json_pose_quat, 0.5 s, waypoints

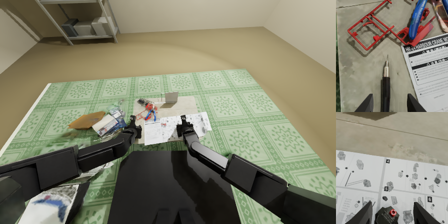R 472 -67 44, 76 15 -63, 24 -97 6, 41. L 449 227 42, 65 -6 -75, -12 -99 -2, 33. Base. Camera 218 26 645, 50 0 -86, -1 -100 0
{"right": {"position": [0.472, -0.067, 0.044], "rotation": [0.024, -0.894, -0.123, -0.430], "gripper": 0.041}, "left": {"position": [0.449, 0.227, 0.042], "rotation": [0.010, 0.935, -0.060, 0.350], "gripper": 0.033}, "base": [0.000, 0.000, 0.000]}

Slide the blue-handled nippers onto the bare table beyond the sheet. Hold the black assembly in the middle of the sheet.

{"right": {"position": [0.477, -0.068, 0.054], "rotation": [0.106, -0.849, -0.319, -0.407], "gripper": 0.042}, "left": {"position": [0.470, 0.205, 0.051], "rotation": [0.009, 0.944, -0.065, 0.323], "gripper": 0.044}, "base": [0.000, 0.000, -0.001]}
